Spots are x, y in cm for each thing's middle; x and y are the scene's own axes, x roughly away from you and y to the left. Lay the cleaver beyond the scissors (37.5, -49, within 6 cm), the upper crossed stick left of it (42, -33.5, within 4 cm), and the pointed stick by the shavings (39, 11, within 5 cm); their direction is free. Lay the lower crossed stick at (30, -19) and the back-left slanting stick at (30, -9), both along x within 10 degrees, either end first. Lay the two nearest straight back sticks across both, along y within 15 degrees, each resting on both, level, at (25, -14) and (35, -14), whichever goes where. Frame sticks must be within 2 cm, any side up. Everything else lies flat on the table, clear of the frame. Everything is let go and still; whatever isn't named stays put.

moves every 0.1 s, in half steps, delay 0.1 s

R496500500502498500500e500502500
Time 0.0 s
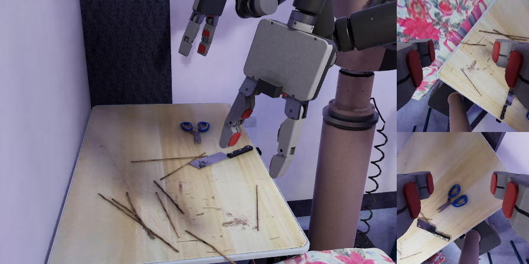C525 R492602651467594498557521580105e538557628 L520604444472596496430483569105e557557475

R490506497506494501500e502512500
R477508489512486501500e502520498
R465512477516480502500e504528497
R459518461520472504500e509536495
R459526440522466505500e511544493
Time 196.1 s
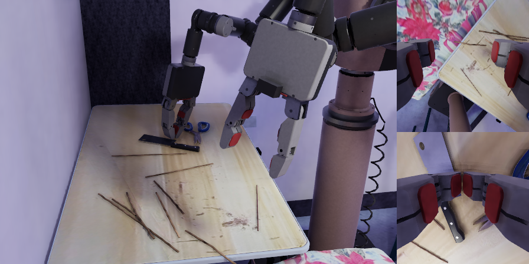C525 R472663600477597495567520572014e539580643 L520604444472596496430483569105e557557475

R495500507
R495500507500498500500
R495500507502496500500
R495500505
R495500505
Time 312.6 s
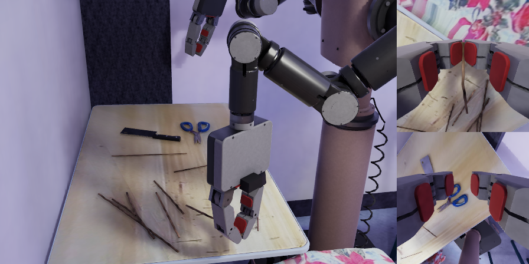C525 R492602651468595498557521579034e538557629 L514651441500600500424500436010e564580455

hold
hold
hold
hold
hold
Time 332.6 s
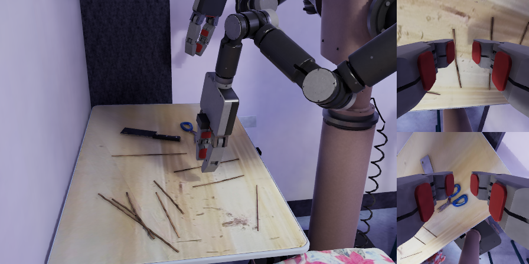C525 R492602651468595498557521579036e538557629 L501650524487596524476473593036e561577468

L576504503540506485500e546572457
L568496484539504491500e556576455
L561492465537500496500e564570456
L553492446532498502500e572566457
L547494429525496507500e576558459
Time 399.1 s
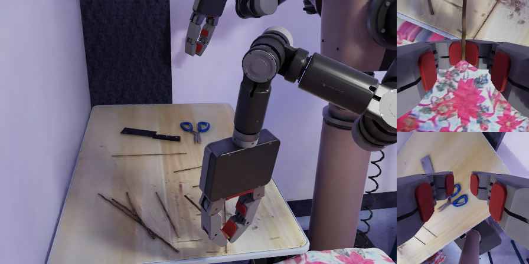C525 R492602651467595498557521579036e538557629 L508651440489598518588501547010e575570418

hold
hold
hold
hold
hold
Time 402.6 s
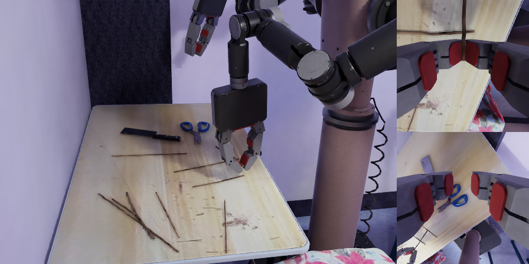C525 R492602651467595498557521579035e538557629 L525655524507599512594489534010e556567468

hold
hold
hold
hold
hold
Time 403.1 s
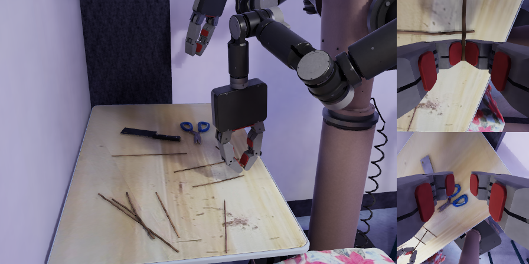C525 R492602651467595498557521579035e538557629 L525655524507599512594489534010e556567468

hold
hold
hold
hold
hold
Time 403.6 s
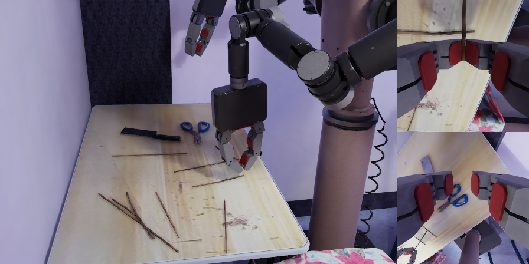C525 R492602651467595498557521579037e538557629 L525655524507599512594489534010e556567468

hold
hold
hold
hold
hold
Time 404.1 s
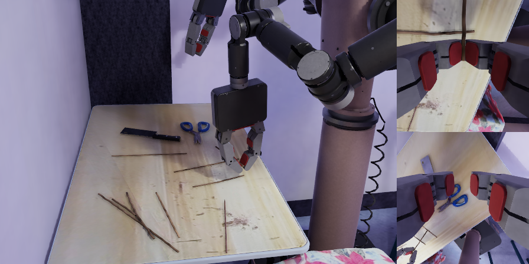C525 R492602651467595498557521579034e538557629 L525655524507599512594489534010e556567468

hold
hold
hold
hold
hold
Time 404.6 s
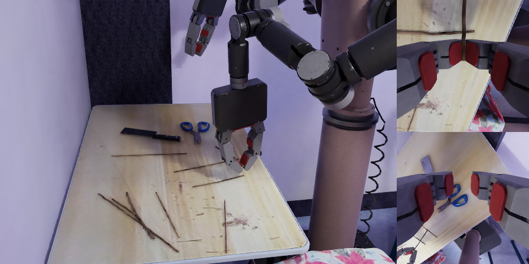C525 R492602651467595498557521579037e538557629 L525655524507599512594489534010e556567468

hold
hold
hold
hold
hold
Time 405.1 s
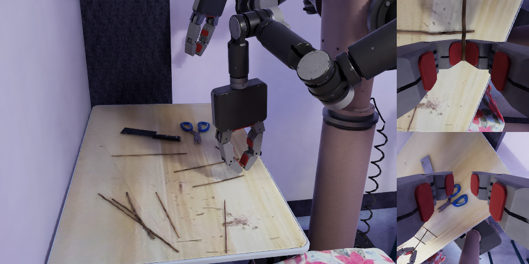C525 R492602651467595498557521579035e538557629 L525655524507599512594489534010e556567468

hold
hold
hold
L500506500
L500512500
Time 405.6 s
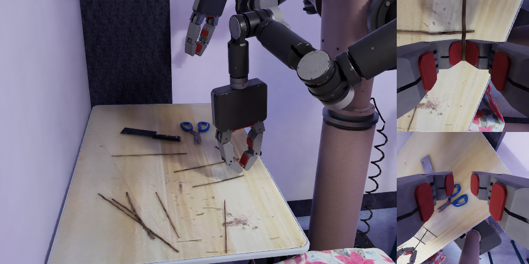C525 R492602651467595498557521579036e538557629 L526655524507599511594489534010e556567469

L500514500
L500514500e512530518
L500512500e516534520
L503510506
L502510502
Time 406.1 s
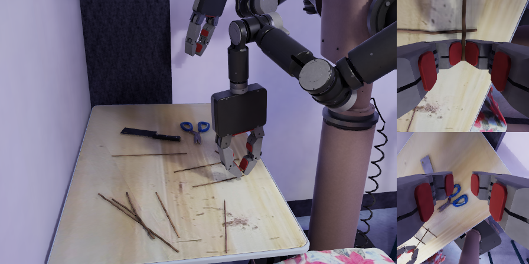C525 R492602651467595498557521579035e538557629 L525659524507599511594490534010e558572471

L500508500
L500508500
L500506500e509518509
L500506500e511520511
L503506504
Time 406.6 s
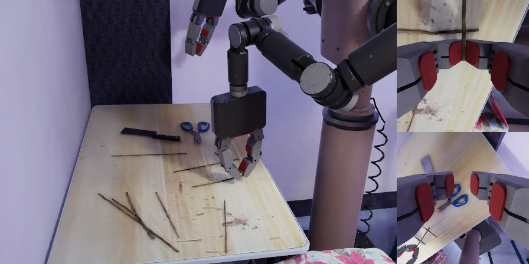C525 R492602651467595498557521579036e538557629 L525660524507599511594490534010e559574472

L502506502
L500506500
L500504500502502500500
L500504500
L500506498
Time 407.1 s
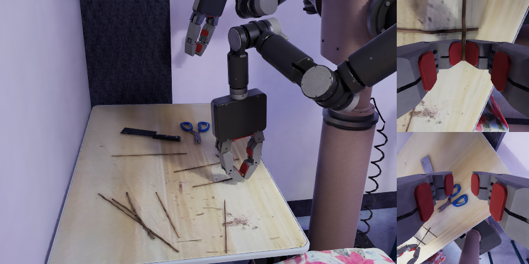C525 R492602651467595498557521579036e538557629 L526662524507599511594489533010e560575473

L500506500
L500506500e507510509
L500504500e507510509
L502504502
L500504500
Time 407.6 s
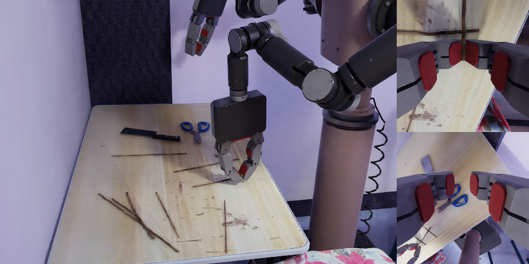C525 R492602651467595498557521579035e538557629 L525663524507599512594490533010e561577473

hold
hold
hold
hold
hold
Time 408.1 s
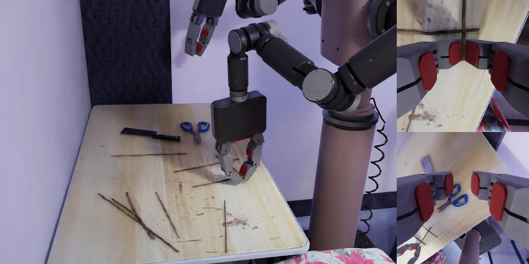C525 R492602651467595498557521579036e538557629 L525663524507599512594489533010e561577473

hold
hold
hold
hold
hold
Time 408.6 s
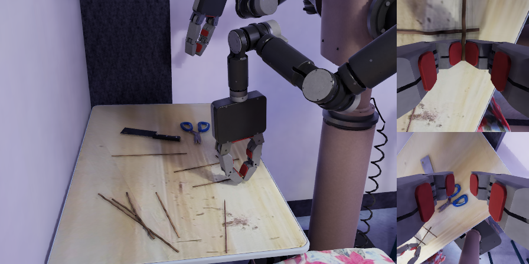C525 R492602651467595498557521579035e538557629 L525663524507599512594489533010e561577473

hold
hold
hold
hold
L500500502500500500527
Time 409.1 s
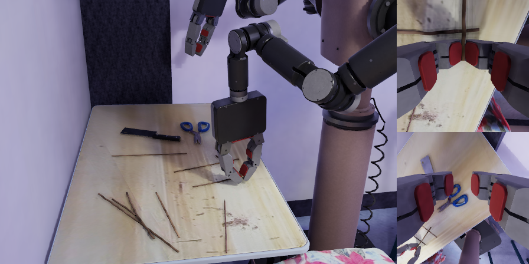C525 R492602651467595498557521579037e538557629 L525663524507599512594489533010e561577473

L500500502500498500527
L500500500500498500510
hold
L500486500
L502470500
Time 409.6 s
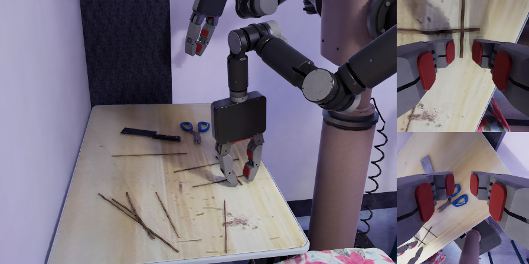C525 R492602651467595498557521579034e538557629 L525663524507599512594489533036e561576473

L498434502
L498404502
L496438503502500502505
L498482504
hold
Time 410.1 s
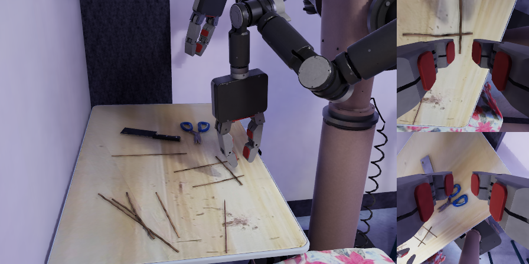C525 R492602651467595498557521579037e538557629 L525648525506599513594490533034e558570474

hold
hold
hold
hold
hold
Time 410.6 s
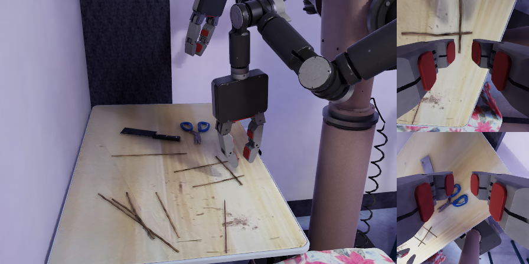C525 R492602651467595498557521579035e538557629 L525649525506599513594490533036e558571474

hold
hold
L498500498500500500505
hold
hold
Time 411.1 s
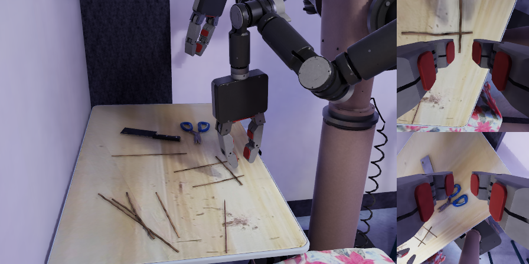C525 R492602651467595498557521579036e538557629 L525649524506599513594490534035e558571474

hold
hold
hold
hold
L500500500500500500505
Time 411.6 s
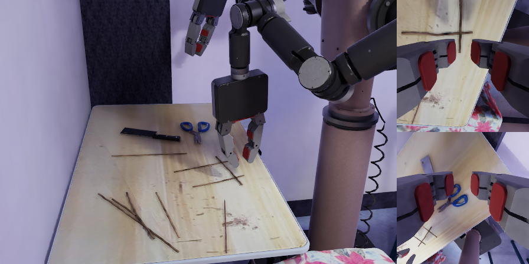C525 R492602651467595498557521579035e538557629 L525649524506599512594490534035e558571474

hold
hold
hold
hold
hold
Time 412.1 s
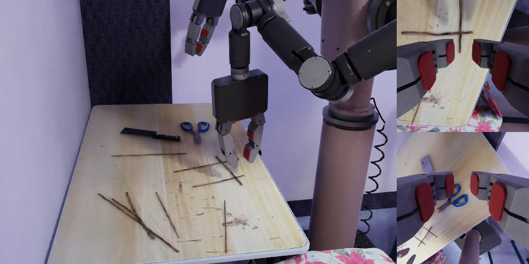C525 R492602651467595498557521579036e538557629 L525649524506599512594490534035e558571474

hold
L500500500500500500505
hold
hold
hold
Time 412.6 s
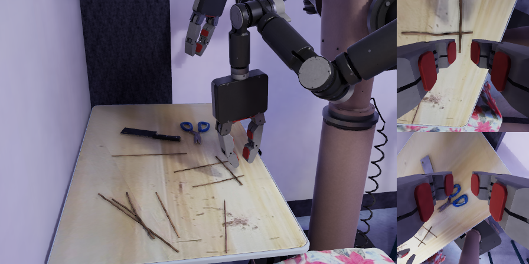C525 R492602651467595498557521579035e538557629 L525649524506599512594490534034e558571474

hold
hold
hold
L502500500500500500505
L502500500
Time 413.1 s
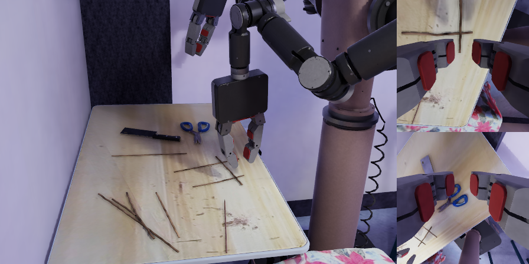C525 R492602651467595498557521579035e538557629 L525649524506599512594490534036e558571474

hold
hold
hold
hold
hold
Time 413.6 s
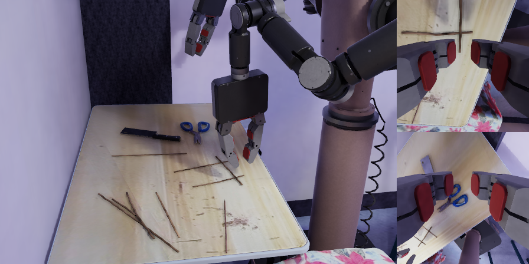C525 R492602651467595498557521579036e538557629 L525649524506599512594490533033e558571474

hold
hold
hold
L498500500500500500506
hold
